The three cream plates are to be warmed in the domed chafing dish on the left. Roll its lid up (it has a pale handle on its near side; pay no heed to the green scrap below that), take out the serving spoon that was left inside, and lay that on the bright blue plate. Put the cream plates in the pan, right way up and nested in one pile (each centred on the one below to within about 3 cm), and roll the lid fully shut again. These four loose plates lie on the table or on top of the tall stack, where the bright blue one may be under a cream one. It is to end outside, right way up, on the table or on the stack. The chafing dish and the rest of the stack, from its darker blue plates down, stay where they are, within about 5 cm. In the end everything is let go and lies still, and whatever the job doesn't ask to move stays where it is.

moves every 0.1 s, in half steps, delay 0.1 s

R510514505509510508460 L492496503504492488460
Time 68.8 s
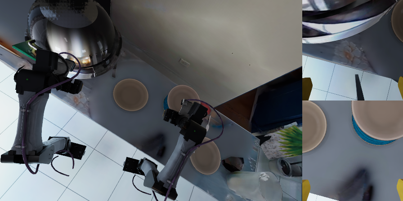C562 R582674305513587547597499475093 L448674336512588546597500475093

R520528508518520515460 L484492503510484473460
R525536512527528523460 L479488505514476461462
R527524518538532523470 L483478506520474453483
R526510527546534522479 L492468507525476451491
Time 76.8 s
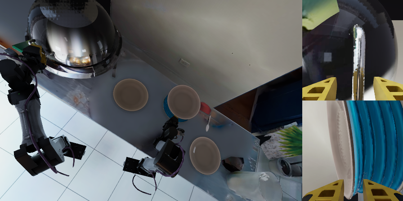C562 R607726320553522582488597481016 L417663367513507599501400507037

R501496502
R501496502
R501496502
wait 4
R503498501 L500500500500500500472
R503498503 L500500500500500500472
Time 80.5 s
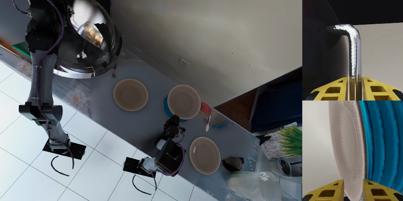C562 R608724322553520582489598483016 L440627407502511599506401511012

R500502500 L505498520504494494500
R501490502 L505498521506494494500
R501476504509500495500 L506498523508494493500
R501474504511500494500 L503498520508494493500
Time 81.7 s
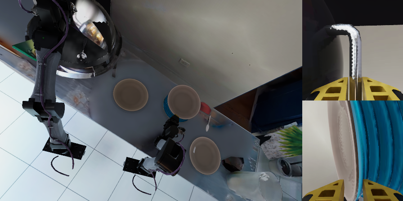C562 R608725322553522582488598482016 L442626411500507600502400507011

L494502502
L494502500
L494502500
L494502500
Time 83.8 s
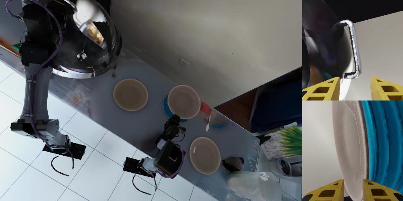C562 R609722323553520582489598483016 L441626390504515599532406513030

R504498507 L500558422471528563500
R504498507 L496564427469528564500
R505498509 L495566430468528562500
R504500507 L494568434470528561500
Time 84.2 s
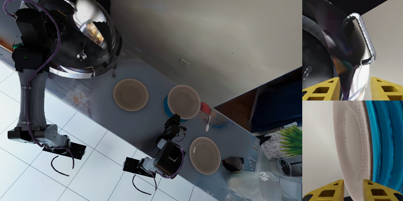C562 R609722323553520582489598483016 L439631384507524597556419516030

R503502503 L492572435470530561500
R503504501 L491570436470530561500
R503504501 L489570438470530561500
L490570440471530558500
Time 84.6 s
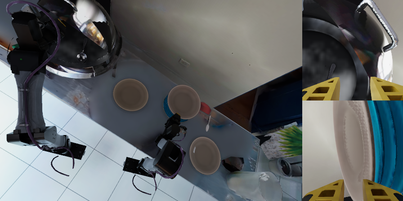C562 R610722324553521582488598483016 L437637381507533594575436517030

L488572441471530558500
L486572441471530557500
L486568441471530558500
L494552445476526542500
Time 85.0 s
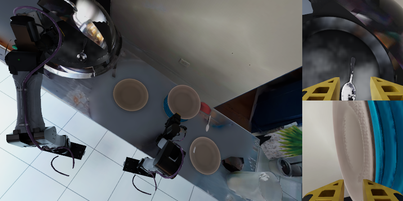C562 R610722324553521582488598482016 L433646378506543590590459514030

L496548444478524539500
L494544445479522537500
L493544443478522535500
L494536447479516526500
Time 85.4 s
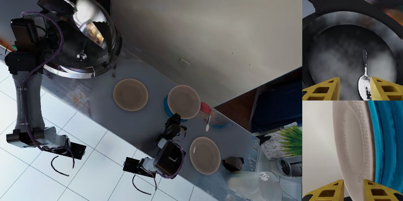C562 R610722324553521582488598482016 L431652377505549587598479507030

L495534449481514524500
L495532449482514521500
L493536449480512522500
L491536448480512522500
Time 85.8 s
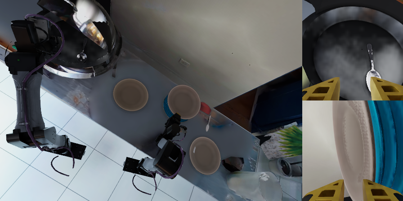C562 R610722324553521582488598482016 L430654376504552586599487503030

L493534448480510522500
L493534448482510521500
L495528449482508517500
L498520450485506512500
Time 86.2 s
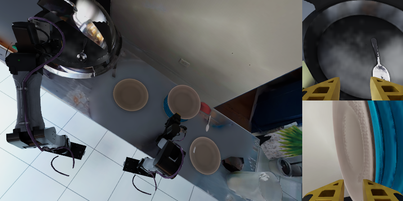C562 R610722324553521582488598482016 L429657376502555584600497500030

L498512452487506506500
L498512452487504505500
L500512451487504505500
L501512453486504503500
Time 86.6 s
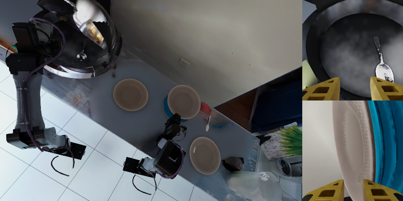C562 R610722324553521582488598482016 L429657375501555584600499499030

L502514457488504502500
L504518469487504500500
L506522481487504498500
L506522494489504498500
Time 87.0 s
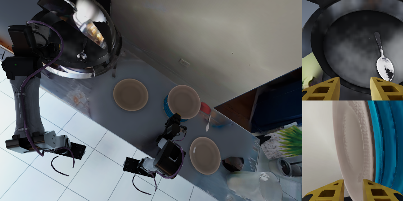C562 R610722324553521582488598482016 L428656370500556583600501499030

L506516498494502496500
L503506503
L502504506
L500502506
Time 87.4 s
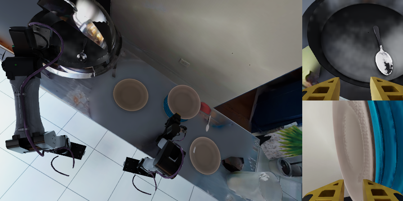C562 R610722324553521582488598482016 L429658369502559580600501498030

L500502506
L500502506
L499502504
L499502504
L499502504
L499500504
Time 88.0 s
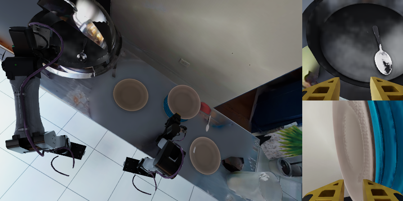C562 R610722324553521582488598482016 L429659369502559580600500497030

L499500504
L499500504
L499500504
L499498504
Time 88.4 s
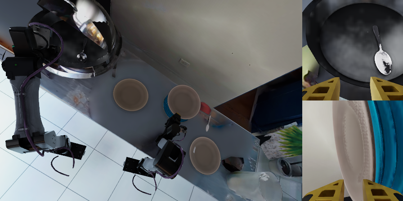C562 R610722324553521582488598482016 L429659369502560580600499498030

L499498504
hold
hold
hold
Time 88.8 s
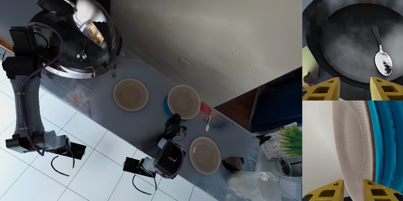C562 R610722324553521582488598482016 L429659369502559580600499498030

hold
R497502497 L513516519498504501507
R496504495 L528534539498506501507
R493504492 L537548551496508501500
R492506490 L543558557496508501500
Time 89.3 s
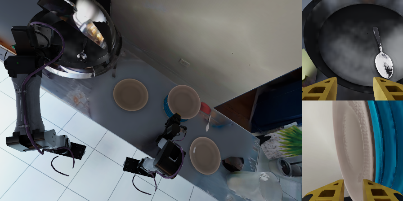C562 R610722324553521582488598482016 L431663373505560580600499495036

R489508487 L542554560499506503500
R488510485 L537546557501504504500
R488514483 L535544560501504504500
R488514483 L536546562501504504500
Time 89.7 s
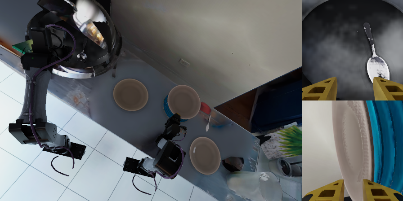C562 R609722323553522582488598482016 L438672382510562578599498489036

R488516485 L535546560501504504500
R489516487 L537552559499504504500
R490516489 L539552558499504504500
R490518491 L539550557
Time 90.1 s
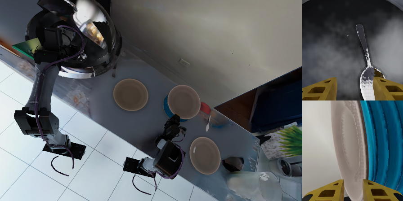C562 R609723322553522582488598482016 L445681391513563576599498485036

R494516494 L532548555501502504500
R494516496 L526540550
R494518496 L518534545501500504500
R494518496 L513518531
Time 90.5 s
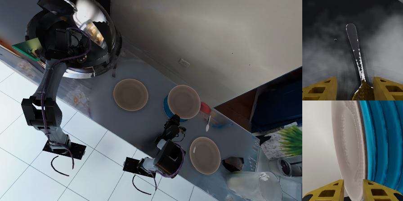C562 R609723322553521582488598483016 L449689398515564575598498483036

R494518496 L509512526
R495518498 L507502525506498504500
R495518498 L507500525508498504500
R495516498 L507502525506498504500
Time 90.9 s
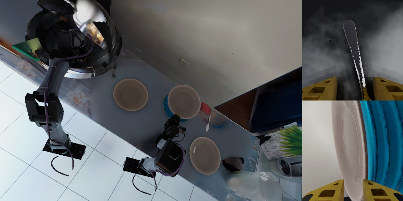C562 R609723323553520582489598484016 L450694402515565574598497483036

R495516498 L507500519506498504500
R496518499 L505504515
R498516501 L506508513
R498516501 L506510511
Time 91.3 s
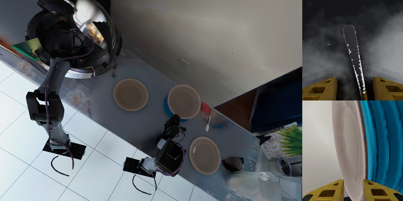C562 R609723323553519582489598484016 L450694404515563576598498482036

R499516503 L504516507
R499516504 L505520502
R502516506 L505520502
R502516506 L504518501
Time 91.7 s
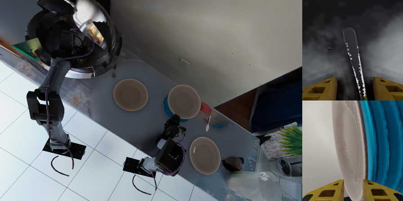C562 R609723323553519582489598484016 L450695405515562577598498482036

R502516506 L504516499
R499516504 L504516499495498504500
R501516504 L504516499495498504500
R499516504 L504516499495498504500
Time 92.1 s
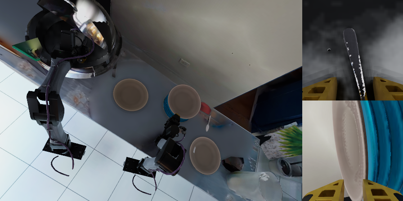C562 R609723323554519582489598484016 L451695405515562577598499482036

R499516504 L504516499495498504500
R499516503 L501516497
R498516501 L501516497
R497514499 L501514497
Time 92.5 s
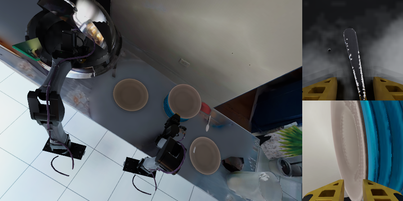C562 R610723324553519582489598484016 L451695405512562578599501484036

R497510499 L501514497
R497506499 L501514497
R497506499 L501514496
R499506498 L501514496
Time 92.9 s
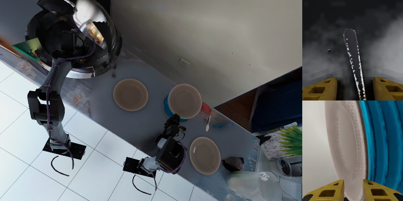C562 R610724324553520582489598483016 L451695405512562578599501484036

R499506498 L501514496
R499506498 L501514496
R497504499 L501512496
R499504498 L501512496
R497500491 L505510496496500499464
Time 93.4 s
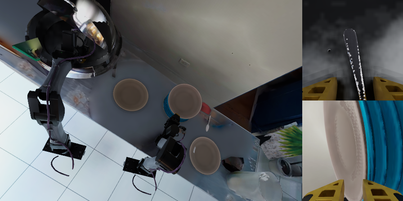C562 R610724324553520582489598483016 L451695405512562578599501484036

R496498482 L511506494496500499464
R490492478493500504500 L508506493496500499486
R487486475489500506500 L508506493494502500492
R489474481479500513500 L508506493494502500492
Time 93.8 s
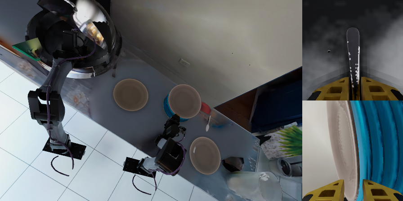C562 R609725323553524581486597480016 L451695405512561578599501485009

R495462487474500515500 L508506493494502500492
R505456502469500519500 L503486484
R510460511467500520500 L496466476496502499492
R513484514460500524500 L483444468
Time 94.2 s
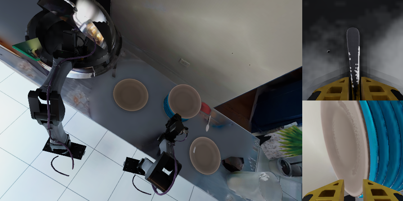C562 R610718323550541576477591466016 L451695405512563577599501484009

R512498515458500525500 L471422464
R515500520458500525500 L477396459
R516506522458498525500 L492374458506504498492
R516510522458500525500 L485368444513504500492
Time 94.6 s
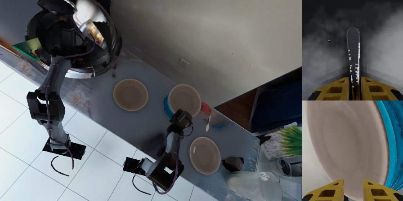C562 R612717327543560567466580450016 L450693401512569571599499485009

R516508522460500524500 L477366432519504500492
R516518522463500521500 L466376414521504499492
R517528518467500520500 L459374411525502498492
R510526509477500512500 L465390417519502500492
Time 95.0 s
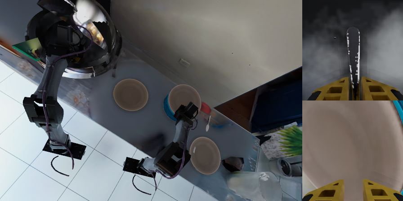C562 R616720332532580551455560434016 L448684394512569572599498484009

R504520501487500505500 L476408430515504501492
R504510499 L490420465519506500492
R508504506 L493434481519506500492
R511506507504500494500 L493432486521504499492
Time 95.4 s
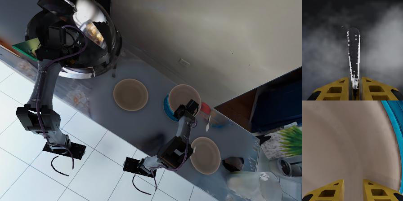C562 R615724331528585545452553430016 L446681387512571570599498485009

R511510507504500494500 L492430488523504500492
R511512507504500494500 L492428490523504500492
R507510508504500494500 L492430490523502500492
R506510506504498494500 L496438495522502501492
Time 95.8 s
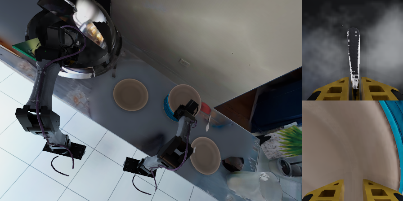C562 R615725331528585545452553430016 L445679386513570570599498484009

R504510501504500494500 L500454500517502500492
R501512497504500494500 L500478506509502501492
R495512491502500495500 L499498509
R492512484 L498504507
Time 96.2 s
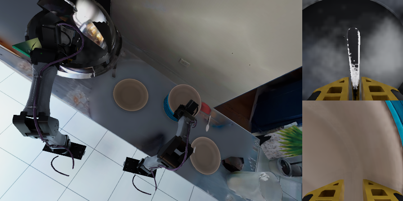C562 R616725332529584547453555431016 L445672385514564576598500482009

R488512477 L498506507
R486512473 L498506507
R487512475 L499506504
R486512473 L499506504
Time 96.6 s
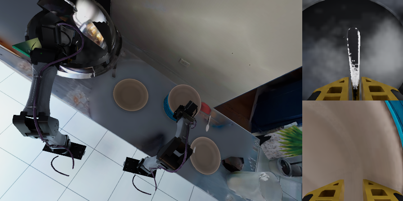C562 R615725331530582549454557432016 L445672385514563576598500482009

R486510471 L499506504
R484510467 L499506504
R483508468 L499506504
R486508471 L499504504
